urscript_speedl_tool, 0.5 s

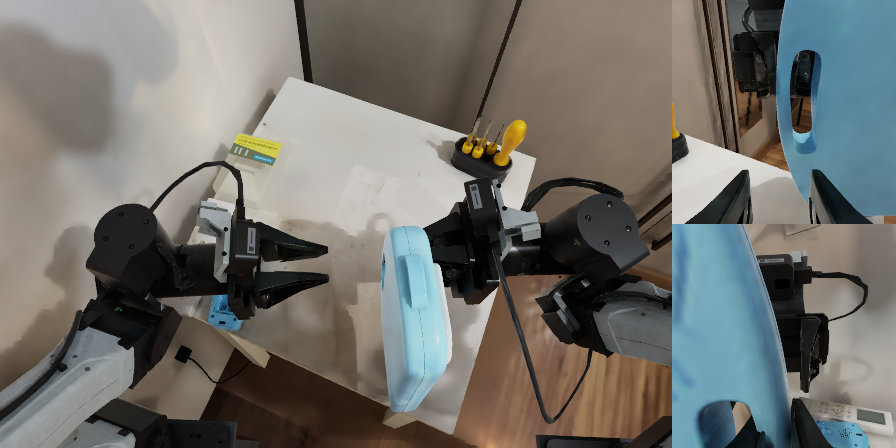R 55 463 185, -99 -10 -6, -6 4 100, 11. L -33 488 183, 100 2 6, 6 -1 -100, 31. Camera 709, -2 90 43, 100 2 0

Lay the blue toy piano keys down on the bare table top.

speedl(in_tool([0.000, 0.000, 0.000, 0.00, 0.01, 0.00]), a=5) # right
rq_move(255) # right
speedl(in_tool([0.003, -0.004, 0.007, 0.01, -0.01, -0.01]), a=5) # left
rq_move(176) # left
